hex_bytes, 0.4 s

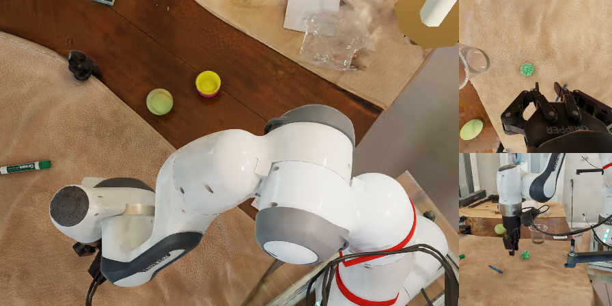R -261 1324 193, 2 100 0, -78 1 -63, 45. Camera 1393, 0 96 28, 100 0 0

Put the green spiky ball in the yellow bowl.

8D47098867FB8016B0585
